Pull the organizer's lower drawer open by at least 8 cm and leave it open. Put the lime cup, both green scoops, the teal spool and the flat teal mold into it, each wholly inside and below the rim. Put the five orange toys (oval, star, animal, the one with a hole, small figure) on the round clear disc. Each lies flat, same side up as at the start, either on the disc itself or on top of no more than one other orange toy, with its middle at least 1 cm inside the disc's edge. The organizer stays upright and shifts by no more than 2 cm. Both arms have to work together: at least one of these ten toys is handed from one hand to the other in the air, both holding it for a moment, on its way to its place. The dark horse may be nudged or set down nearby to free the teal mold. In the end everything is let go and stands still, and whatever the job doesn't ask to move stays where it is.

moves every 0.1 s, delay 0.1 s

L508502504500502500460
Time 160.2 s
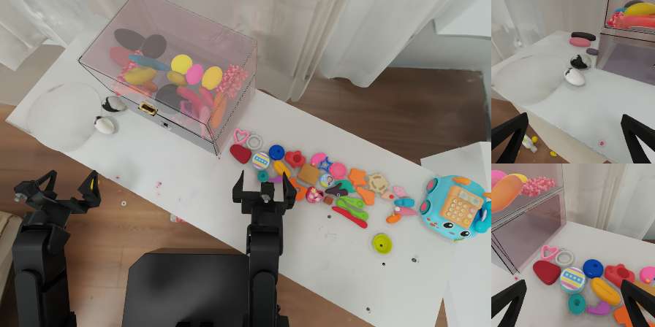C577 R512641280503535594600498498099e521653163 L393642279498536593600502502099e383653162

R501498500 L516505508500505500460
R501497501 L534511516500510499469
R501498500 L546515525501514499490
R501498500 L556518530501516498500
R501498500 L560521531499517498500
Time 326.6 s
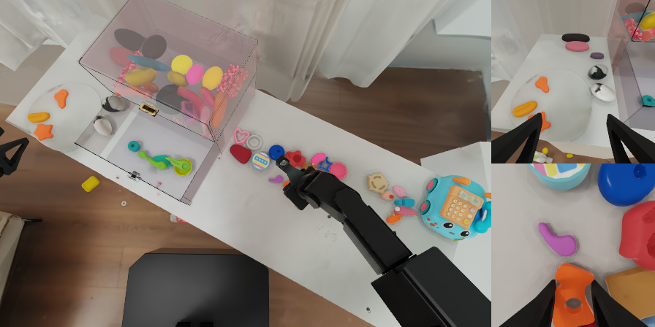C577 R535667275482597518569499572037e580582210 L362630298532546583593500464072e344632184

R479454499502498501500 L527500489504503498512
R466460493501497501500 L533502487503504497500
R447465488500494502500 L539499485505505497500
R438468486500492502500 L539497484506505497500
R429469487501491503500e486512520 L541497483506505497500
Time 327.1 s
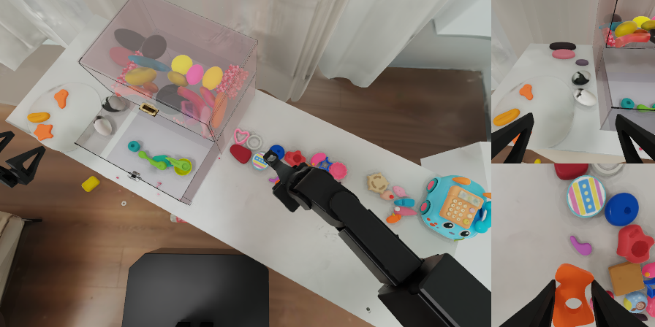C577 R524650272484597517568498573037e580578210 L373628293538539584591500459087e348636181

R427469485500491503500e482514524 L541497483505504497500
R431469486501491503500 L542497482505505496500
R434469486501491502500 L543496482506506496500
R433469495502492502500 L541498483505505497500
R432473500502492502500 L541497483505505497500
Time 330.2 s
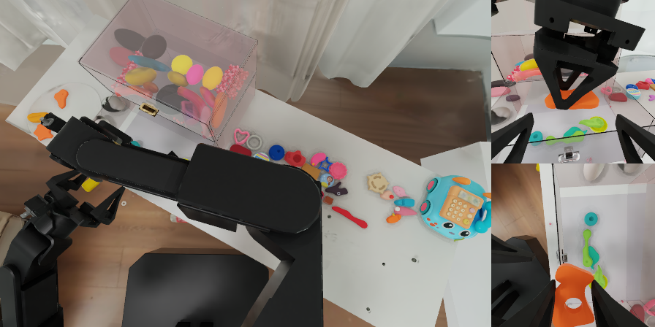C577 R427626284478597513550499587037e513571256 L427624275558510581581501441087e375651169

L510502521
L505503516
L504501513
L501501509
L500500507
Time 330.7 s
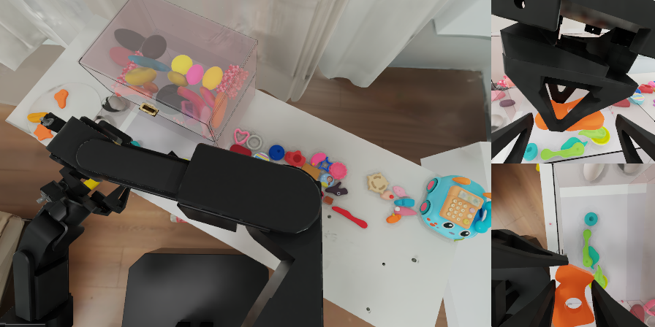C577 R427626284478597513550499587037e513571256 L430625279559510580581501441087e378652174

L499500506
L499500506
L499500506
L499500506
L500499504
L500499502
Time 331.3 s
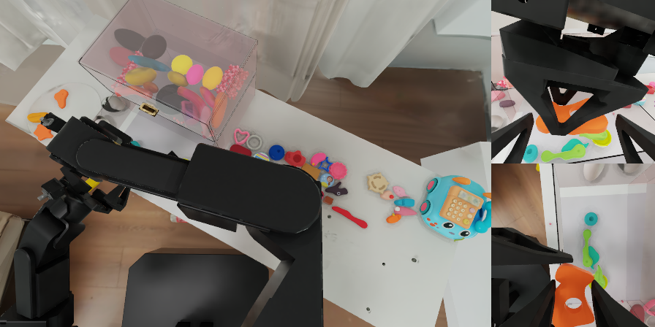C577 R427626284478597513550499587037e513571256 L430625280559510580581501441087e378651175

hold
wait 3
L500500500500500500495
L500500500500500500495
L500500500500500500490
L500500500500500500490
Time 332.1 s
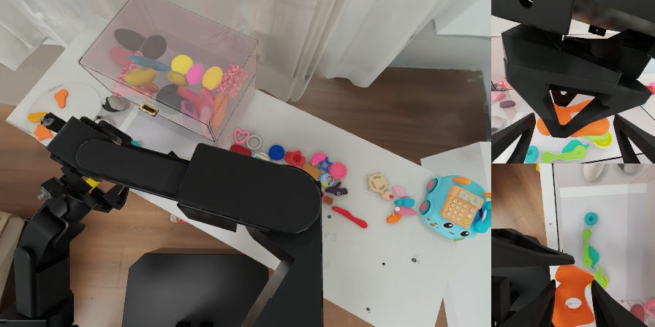C577 R427626284478597513550499587037e513571256 L430624281559510580581501441082e378651176

L500500500500500500490
L500500500500500500490
L500500500500500500490
L500500500500500500490
L500500500500500500490
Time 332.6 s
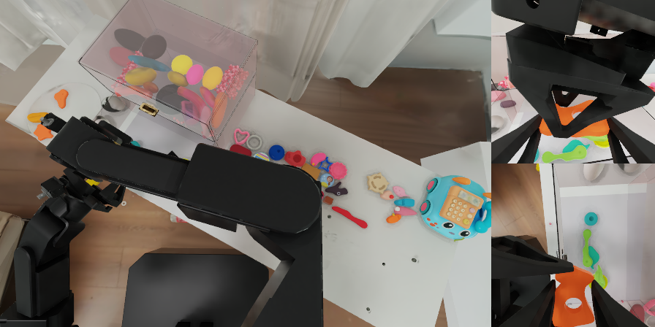C577 R427626284478597513550499587037e513571256 L430624281558510581581501442066e378651176

L500500500500500500495
L500500500500500500495
L500500500500500500495
L500500500500500500505
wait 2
R500500500500500500519
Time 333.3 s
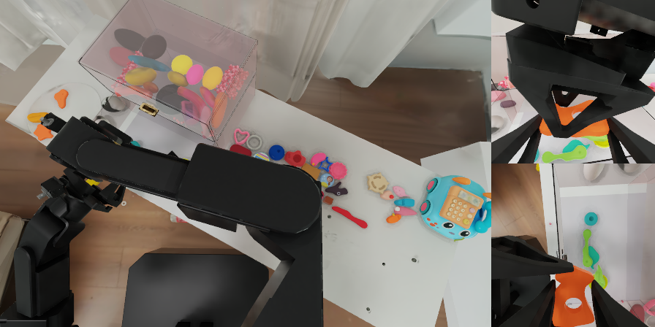C577 R427626284478597513550499587037e513571256 L430624281558510581581501442065e378651176

R500500500500500500520
R500500500500500500514
hold
hold
hold
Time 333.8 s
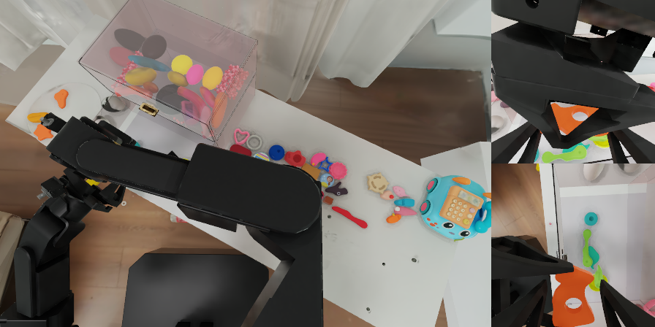C577 R427626284478597513550499587055e514570255 L430624281558510581581501442065e378651176

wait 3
R501495499 L497500496
R502489499 L493499492
R512483495500502500495 L481499492499498500500
R521481493501505500495e521478498 L470499493498496500500
R540489489502510501490e538482494 L453503507496491502500
R555498489505514499490 L445504520495488503500
R562512481503516499490 L442504531495486503500
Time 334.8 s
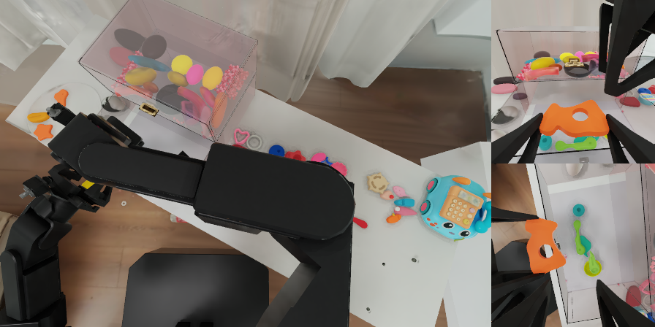C577 R438618284479596519562498578045e522564254 L420625282552513584585498447065e374650175

R562519478502517499493 L441503539495486503500
R562520476502517500500 L440504541494485503500
R563519478502517500500 L438506540493485503500
R564518478502518499500 L438507540494485503500
R563518479502518499500 L436507540494485503500
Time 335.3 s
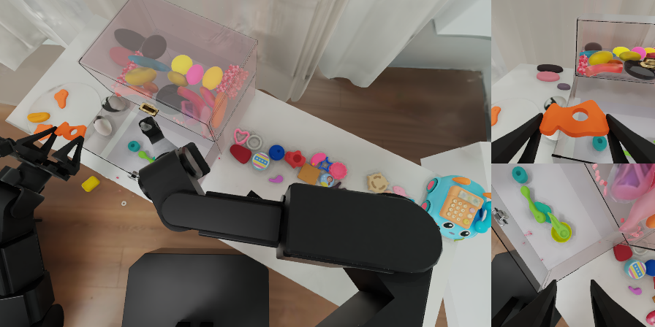C577 R470625278489595530586494550035e546568245 L395626300531523592595497469065e369647186

R562518479502518500500 L437508538493485502500
R564518480502519500500 L438509536493484503500
R563518480502519500500 L448518522493485503500
R563516481502519500500 L459527509493487502500
R563516481502519500500 L474542488494488501500
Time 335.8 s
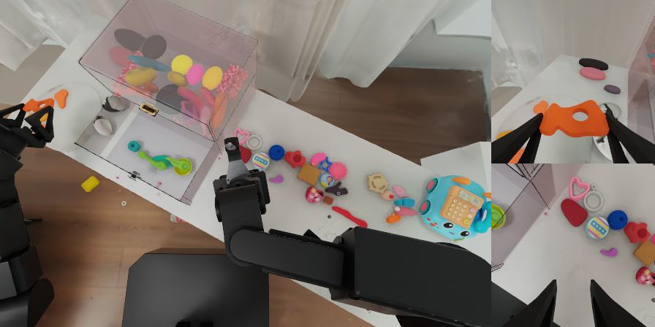C577 R502633271502593537598492516035e566573229 L370630317507533594600499493065e366642197

R563514483503520501500 L484553474494489501500
R563514483503521501500 L495561470494492500500
R563515482502521501500 L503558477495495500500
R564515483502521500500 L500544494497497500500
R566515484502522500500e521513451 L496540504497498500500
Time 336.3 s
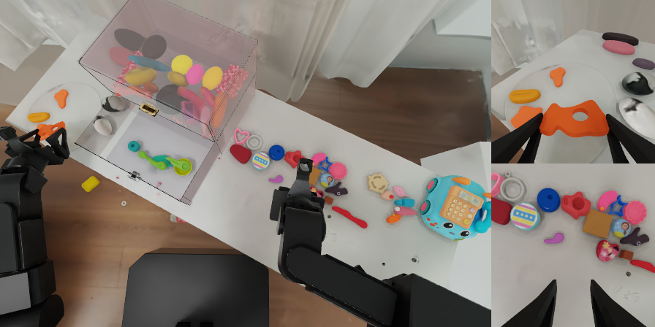C577 R533640265514591540598493480035e581579208 L365651310492537592600501509065e370646189

R568515485502523500500e517512452 L496537505497499500500
R570515486503524499500 L500530505
R570514486502524499500 L500517503
R571513487502523499500 L499511501
R572514485502523499500 L499504500
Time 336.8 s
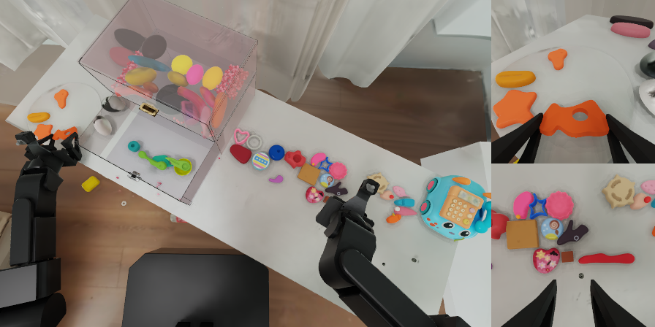C577 R564648258528589536584496445035e588583188 L363664312490539591599501510065e371646190

R574513485503524498500
R571514485502523499500
R568515485502522499500
R556516488502518498500e498515485
R542519489501514499500e496519490
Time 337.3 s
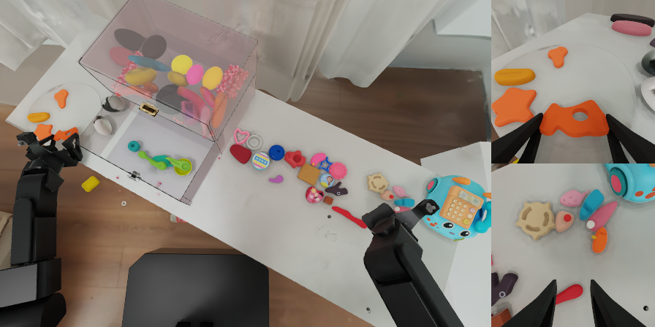C577 R595654252541587528558499419035e590585176 L363665311490540591599501510065e371646190

R519521494500507501500
R504520495499503502500
R500512497
R497509497
R497506498
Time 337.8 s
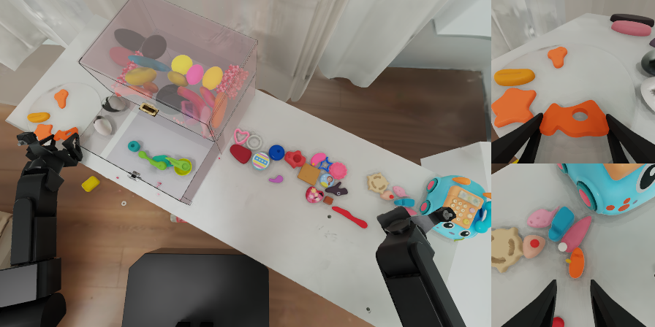C577 R604659251544586525550500414035e589589174 L363665312490540591599501510065e371646190

R497505498
R497505498
R497505498
R498504498
R499502499
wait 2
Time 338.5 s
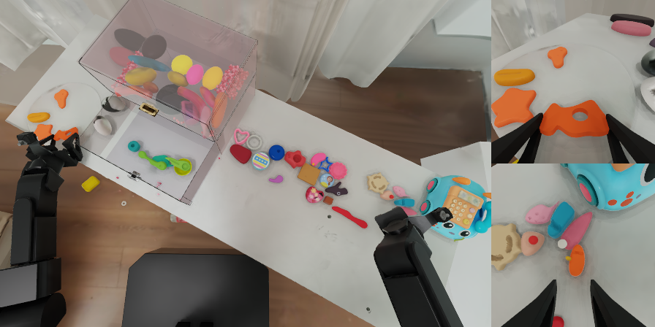C577 R604660250543587525550499414035e589590174 L363665312490540591599501510065e371646190

R502503500
R504505500
R506507500
R505505500
R504505500
R504505501
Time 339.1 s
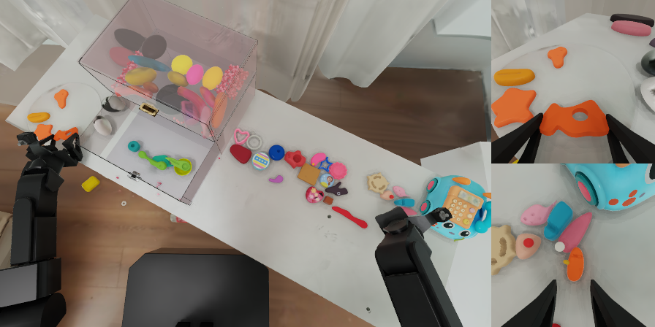C577 R605662250543587525550500413035e589591174 L363665312490540591599501510065e371646190

R505506501
R506506501
R505506501
R504505501
R503505501
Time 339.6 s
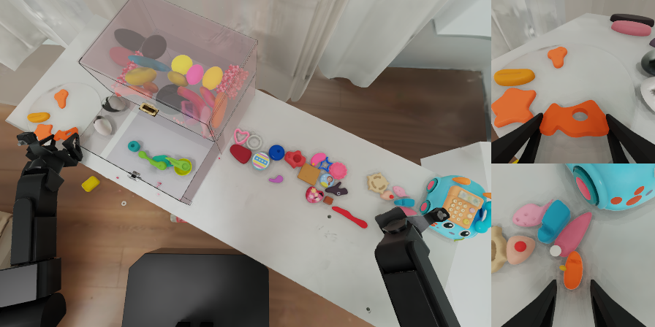C577 R606666250543587524550500413035e588592174 L363665312490540591599501510065e371646190

R502505501
R502506501
R501506501
R502506501
R502506501
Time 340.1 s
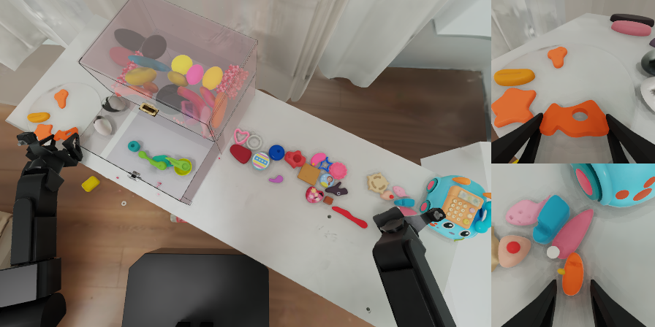C577 R607669251543587525550500413035e588594175 L363665312490540591599501510065e371646190

R500500500
R500500500
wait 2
R500500501500499500495
R500500501500499500495
R500500500500500500490
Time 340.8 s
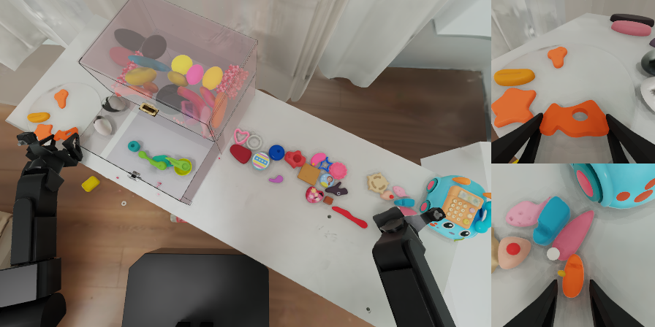C577 R607669251543587525550500414032e588594175 L363665312490540591599501510065e371646190

R500500501500500500490
R499500501500500500490
R499500501500500500490
R499500500500500500490
R499501500500500500491
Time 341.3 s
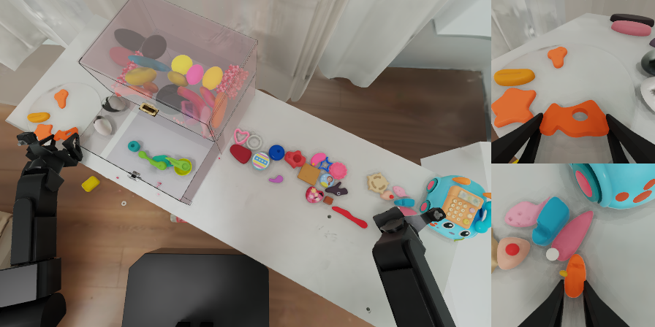C577 R607669251543587525550500413019e588594175 L363665312490540591599501510065e371646190

R499501500500500500495
R499501500500500500495
R499501500500500500495
R499501500500499500505
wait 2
R500488504502499500500 L500500500499500500518
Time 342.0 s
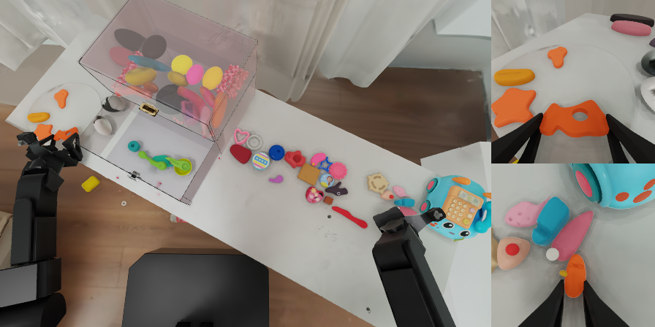C577 R607669251543587525550500413019e588594175 L363665312490540591599501510065e371646190

R500477507503499500500 L500500500500500500518
R499464506503498499500 L501499501500500500513
R497456505502496499500
R488456506502490498500
R476464506502484499500
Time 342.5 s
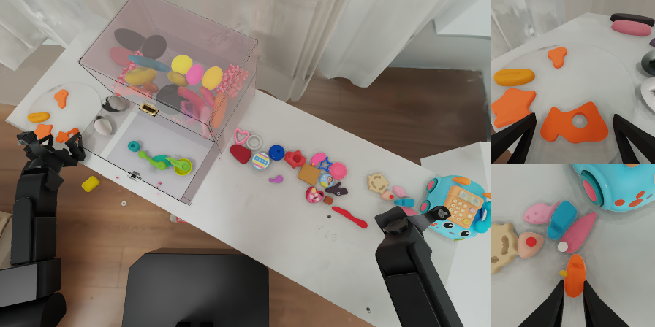C577 R604661251542587527554500416019e589589174 L363665312490540591599501510082e371646190

R459476504501478500500 L498489500501499500500
R453484500499475499500 L495478500502499500500
R449488499498473499500 L497459498504503500495
R450487500499473499500 L499445495504507500495
R453483501500474498500e502487498 L495433487505513501490
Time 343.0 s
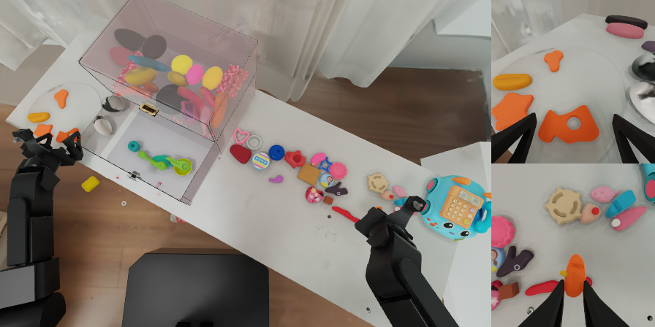C577 R584653254528587540581501442019e592580173 L365659311494542591600500506079e369645190

R453482502501474499500e501491499 L492430480504518501490
R450483502501474500500 L493430474504521502490
R453482502501475498500 L496436471503522501490
R453481503501475499500 L509450472503523501490
R452479505502474500500 L520461474503524501490
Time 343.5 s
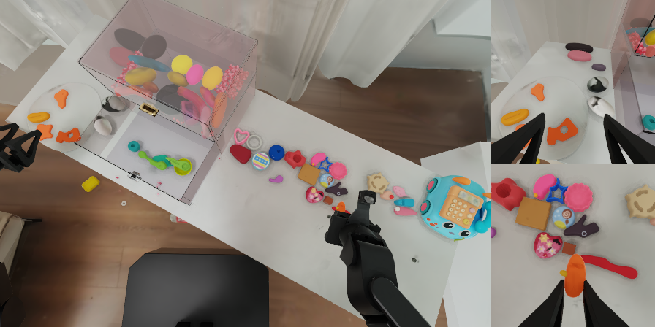C577 R559648255508587548599500483019e592579174 L367629302530539587595497469060e353638187

R452482504501474500500 L541478476502525500490
R452483504501475500500 L554490478502525501490
R450483506502475500500 L566495478502527499490
R448484505502475501500 L567497478502527500490
R450483505502475501500 L566496479502526499493
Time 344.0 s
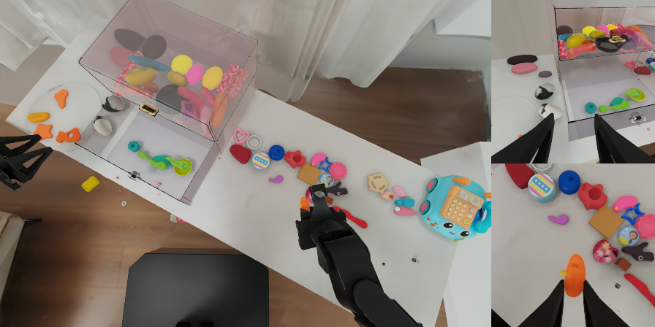C577 R535642257486588546596500529019e591582179 L390623290565537566572497431040e347632189

R451483505502475501500 L568496479502527498500
R452483506502475501500e489523522 L568498479502527498500
R452484507502476500500e486525525 L570500479501527497500
R453484508503477501500 L569503480500526497500
R456482511503477501500 L568503480500526498500
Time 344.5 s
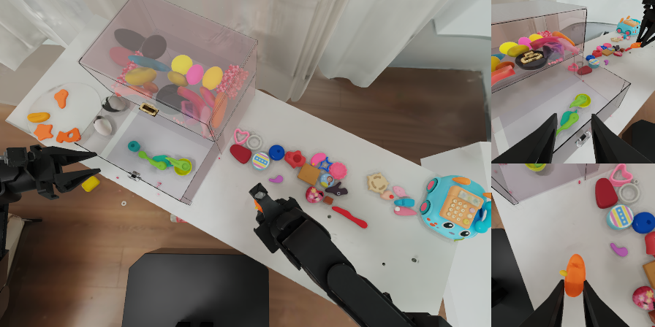C577 R509636257466588534572501570019e585592190 L422622279589534531533500406036e351630201

R457487508501477500500 L568501480499527497500
R454487508500477501500 L567500480499527498500
R457487507500478501500 L564502482499524498500e540495540
R462488508501480501500 L561501482500523498500e543494537
R474491507500487500500 L546501487499517497500
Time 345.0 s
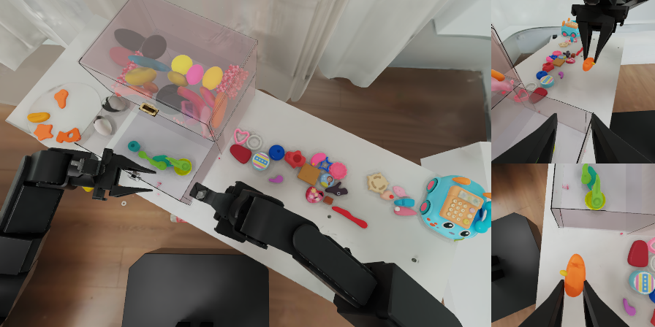C577 R485630259454587518535500594019e575599208 L454623268594533489488501401036e364627219

R483494506500492500500e491488522 L531500493498511499500
R494496504500497500500e499487511 L512500498498504499500
R503498503 L505500499
R505499502 L503499499
R505499502 L503498498
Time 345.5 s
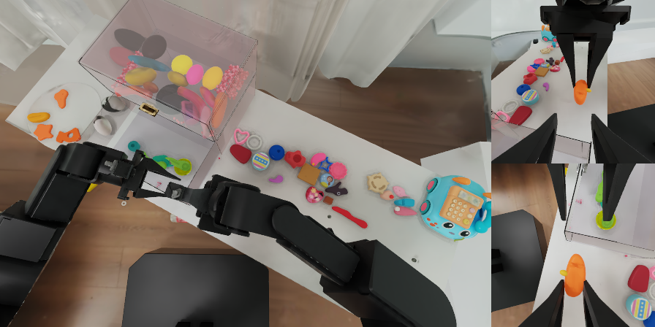C577 R478628260453587513524499597019e570597217 L464624266592532476475500403036e373625227

R505499502 L503498499
R504498501 L503498498
R503499501 L503498499
R502499501
R502499500
hold
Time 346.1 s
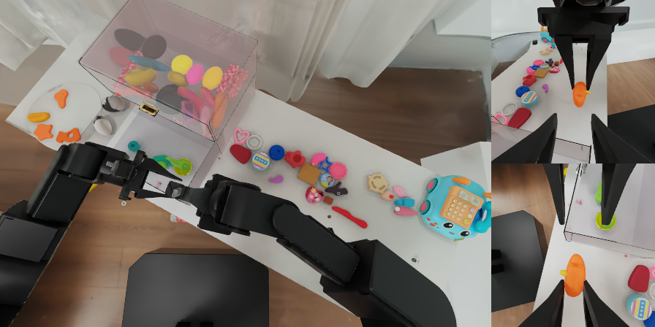C577 R478628260452587512524500597019e570597217 L464624265592531476474500403036e373625227

hold
R502501500
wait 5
L505502497
L511503493
L518506490
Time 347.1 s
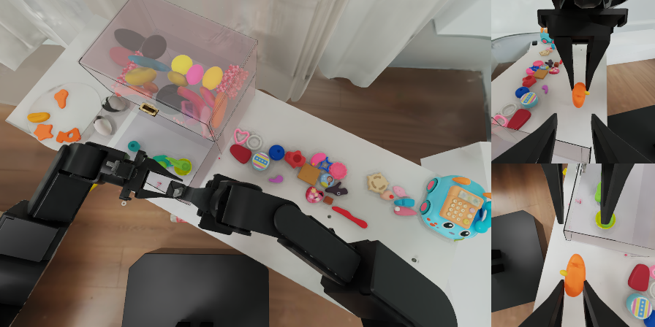C577 R479628260452587512524500597019e570597217 L465623265592531476474500403036e374626227

L520508487
L517504489
L511501492
L504500497e500500500
L501500498e497499500
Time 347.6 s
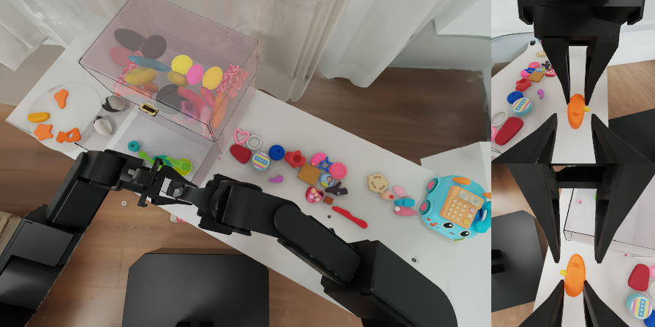C577 R479628260452587512524500597019e570597217 L473626262592530475474499403036e380629225

L498502497
L498502498
L498501498
L498501498
L498500498
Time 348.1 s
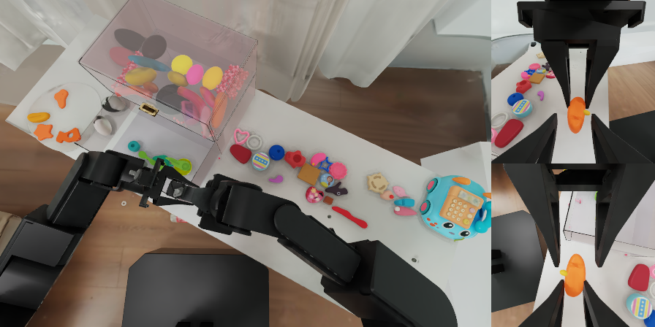C577 R479628260452587512524500597019e570597217 L474626262592530475474500403036e380629225

L498502500
L497502500
L497502501
L498501500
hold
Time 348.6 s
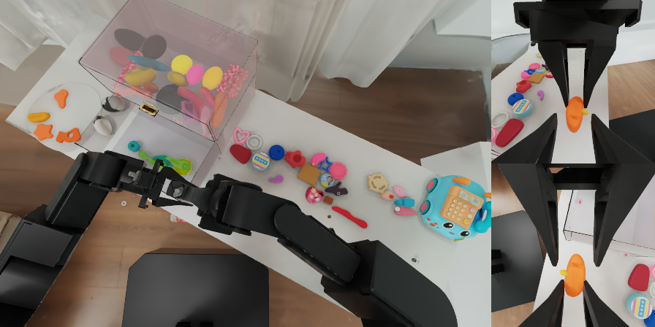C577 R479628260452587512524500597019e570597217 L473626262592531475474501403036e380629225

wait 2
L500501500500500500495
L500501500500500500495
L500500500500500500490
L500500500499500500490
L500500500500500500490
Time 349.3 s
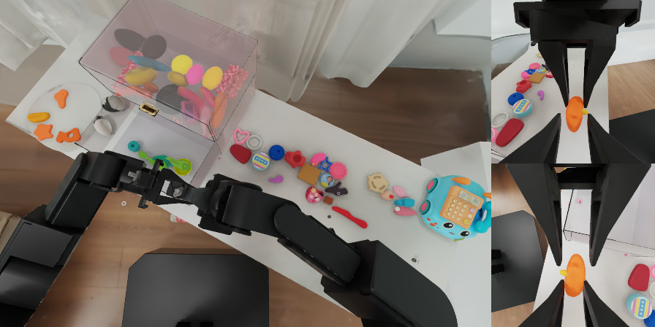C577 R479628260452587512524500597019e570597217 L473626261592531475474501403025e379629225

L500500500500500500490
L500500501500500500490
L500500501500500500492
L500500501500500500494
L500500501500500500495
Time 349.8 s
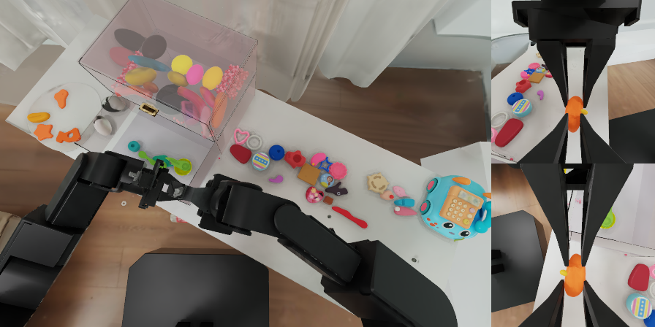C577 R479628260452587512525500597019e570597217 L473626261592531475474501403012e379629225

L500500501500500500495
L500499501500500500505
hold
hold
hold
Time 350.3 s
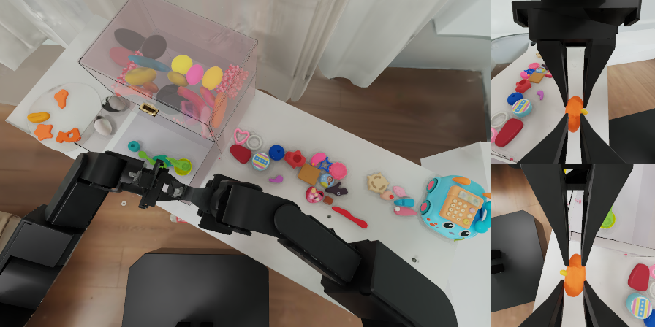C577 R479628260452587512524500597019e570597217 L473626261592531475474501403012e379629225

R500500500500500500519
R500500500500500500519
R500500500500500500513
L500500500500500500495
L500500500500500500495
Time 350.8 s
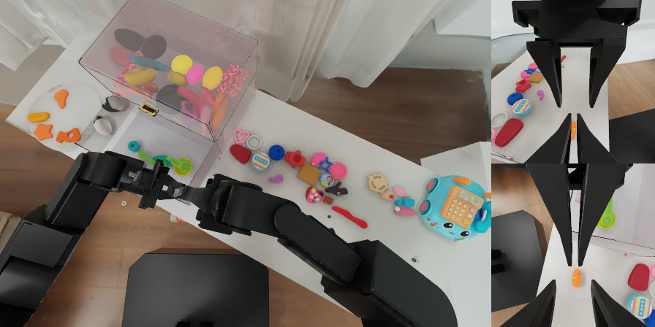C577 R479628260452587512525500597036e570597217 L473626261592531475474501403003e379629225

hold
hold
hold
L500500500499500500505
hold
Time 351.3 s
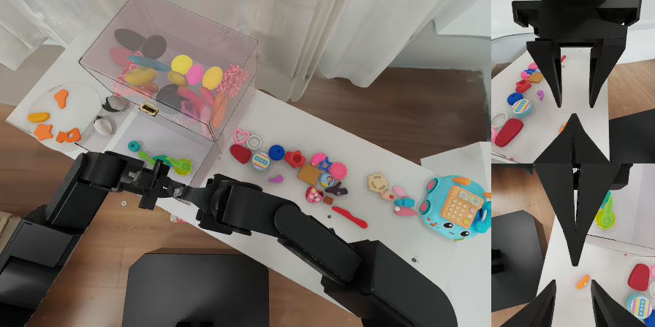C577 R479628260452587512525500597036e570596217 L473626261592531475474500403000e379629225

R503495499 L494499501
R506489498 L488497504
R517481493500500501525 L472497513500495501500
R526475490501499501525e524469482 L461495521501491502500
R542477482503499500515e534461466 L449496529500484501500
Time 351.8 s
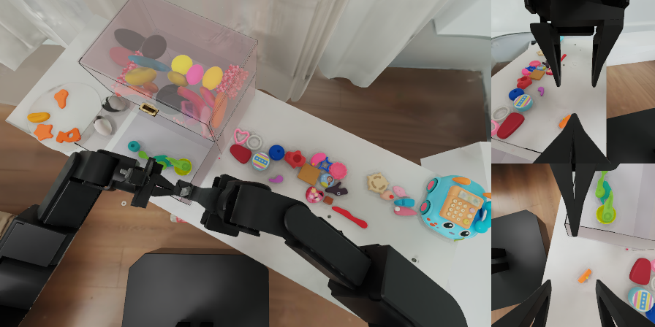C577 R483625259451587511526503597053e574593213 L467626263592531477477498403000e375628224

R552483476503499498500 L444497533500480501500
R554494469 L442502533500478501500
R551495470 L442507532499477502500
R538496478 L441505533498476502500
R526497485 L441503533499476502500
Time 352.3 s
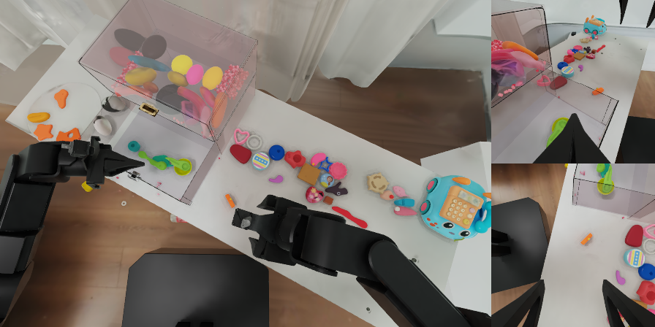C577 R511619247453588513526499597061e589576192 L437627283593535515517496402000e359628215

R507498492 L441504533500477502500
R500499496 L441504533499477501500e482498483
R498499498 L440506534498476502500e484497487
R498499498 L437510535497476503500
R498499498 L438510534497476501500
